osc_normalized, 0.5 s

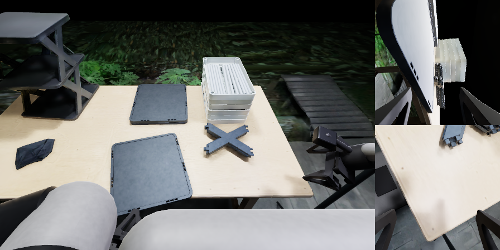R 344 -292 130, 35 45 -82, 88 -45 13, 90. L 232 196 35, 99 -14 -3, 1 -10 100, 54. Base. Camera 61 61 581, 69 -1 -72, 0 -100 1

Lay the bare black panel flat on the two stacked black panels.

[0.000, 0.000, 0.000, 0.000, 0.000, 0.000, -1.00, -0.013, 0.012, -0.076, -0.102, -0.041, 0.112, -0.20, 0.000, 0.000, 0.000]
